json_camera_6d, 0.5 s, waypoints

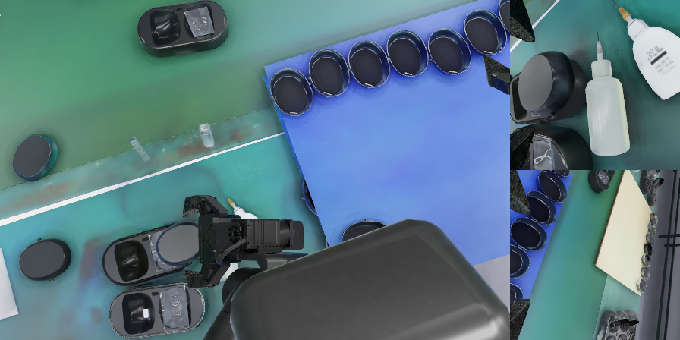R 390 -219 986, -52 -53 67, 77 -63 11, 95. L -137 134 1102, -58 16 80, 5 99 -16, 95. Camera 1168, 0 -15 -99
{"right": {"position": [0.390, -0.219, 0.986], "rotation": [-0.364, -0.571, -0.736, 0.771, -0.628, 0.107], "gripper": 0.095}, "left": {"position": [-0.137, 0.134, 1.102], "rotation": [0.815, 0.052, 0.577, 0.049, 0.986, -0.159], "gripper": 0.095}}

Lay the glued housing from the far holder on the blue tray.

{"right": {"position": [0.390, -0.219, 0.986], "rotation": [-0.364, -0.571, -0.736, 0.771, -0.628, 0.107], "gripper": 0.095}, "left": {"position": [-0.140, 0.135, 1.115], "rotation": [0.816, 0.046, 0.576, 0.055, 0.986, -0.156], "gripper": 0.095}}
